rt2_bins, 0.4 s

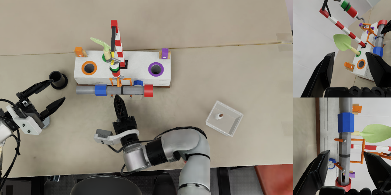R 315 31 94, 93 33 -13, 13 1 99, 56. L 305 174 223, 64 -76 -10, -54 -36 -76, 53. Camera 79 -54 924, 29 0 -96, 1 -100 0

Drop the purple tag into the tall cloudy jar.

0 119 119 135 149 142 118 86 128 128 128 128 128 128 96
